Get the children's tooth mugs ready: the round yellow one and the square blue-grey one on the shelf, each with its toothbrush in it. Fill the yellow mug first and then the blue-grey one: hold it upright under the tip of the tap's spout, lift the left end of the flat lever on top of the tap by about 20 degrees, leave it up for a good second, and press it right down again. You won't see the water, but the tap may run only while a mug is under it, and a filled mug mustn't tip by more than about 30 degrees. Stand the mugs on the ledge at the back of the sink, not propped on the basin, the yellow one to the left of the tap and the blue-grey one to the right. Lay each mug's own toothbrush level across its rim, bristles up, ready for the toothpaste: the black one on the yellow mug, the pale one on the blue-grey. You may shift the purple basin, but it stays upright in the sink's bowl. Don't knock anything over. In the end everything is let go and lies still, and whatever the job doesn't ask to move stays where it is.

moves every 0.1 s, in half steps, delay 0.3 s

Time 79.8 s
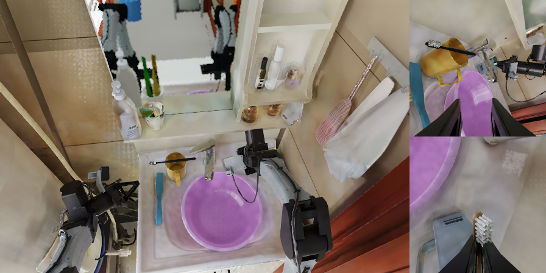C552 R542710388488582555468444576009 L447689350571522567552420471031

R501512492
R501510494
R500506496
hold
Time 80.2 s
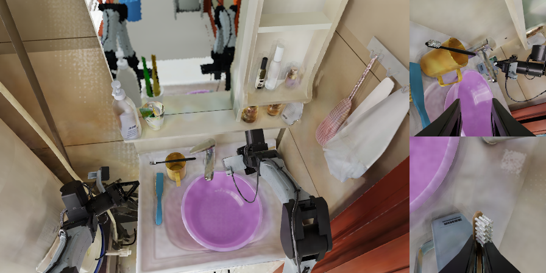C552 R542710388488582556468444576009 L447689350571522567552420471031

hold
hold
hold
R502500501500500500535
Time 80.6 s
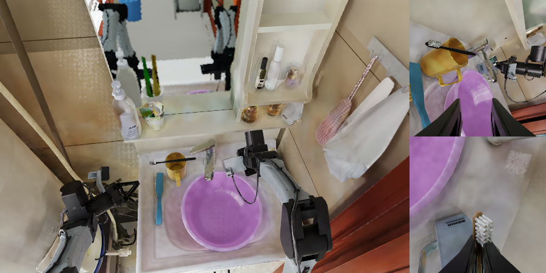C552 R542711387488583555468445577009 L447689350571522567552420471031

R502500501500500500535
R500498500500500500522
hold
hold
hold
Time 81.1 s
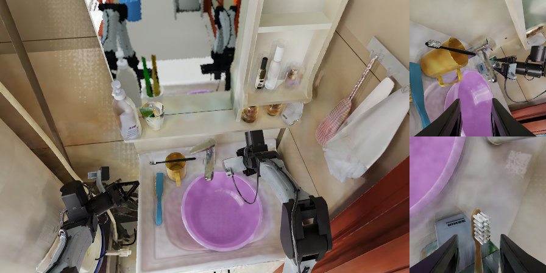C552 R542711387488583555468445577041 L447689350571522567552420471031

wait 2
R501490494
R502480490
R504466476
R506448468
R508428453506500501500
R510416443510500502500
R514420423510500502500
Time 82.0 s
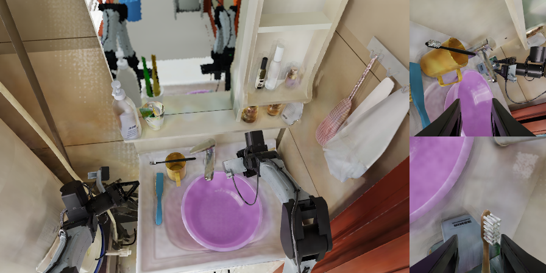C552 R543712385489585552467448579042 L447689350571522567552420471031

R517432409508500501500
R512446418506500501500
R509456436506500501500
R506470463
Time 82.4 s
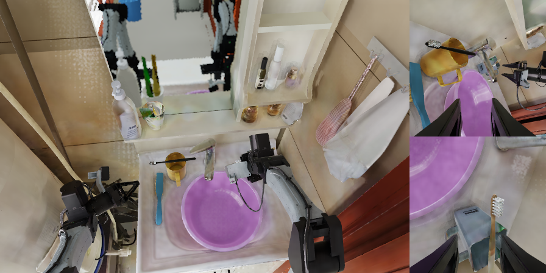C552 R545703374488584552467447578042 L447689350571522567552420471031

R504482480
R501486492
R501486492
R501484492
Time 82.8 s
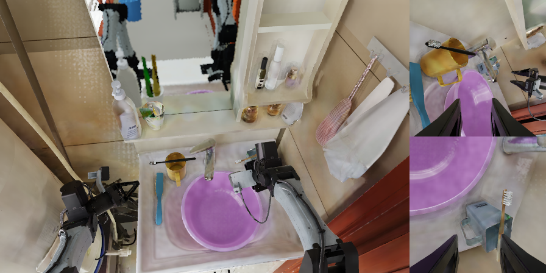C552 R546698365488584554468446578042 L447689350571522567552420471031

R501484492
R502486495
R501490498
hold
hold
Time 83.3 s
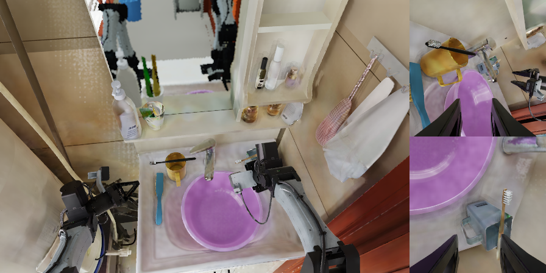C552 R546697364488583554468445577042 L447689350571522567552420471031

hold
hold
hold
hold
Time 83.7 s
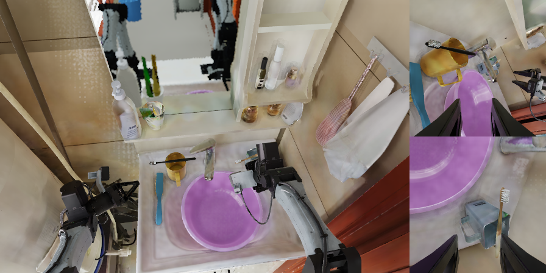C552 R546696364488583555468445577042 L447689350571522567552420471031

hold
hold
hold
hold
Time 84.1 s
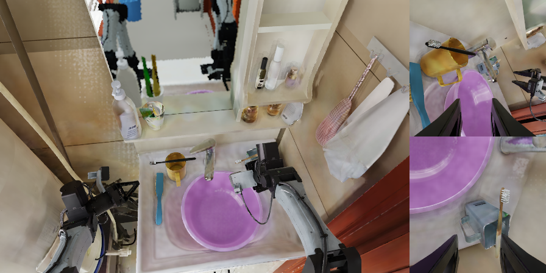C552 R546696364488583555468445577042 L447689350571522567552420471031

hold
hold
hold
hold
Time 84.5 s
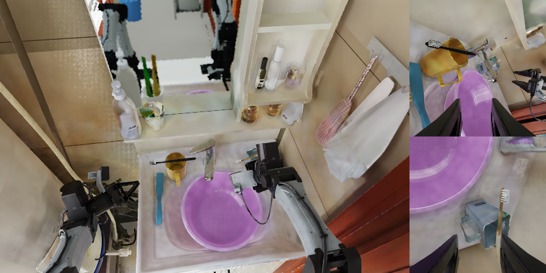C552 R546696364488583555468445577042 L447689350571522567552420471031

done
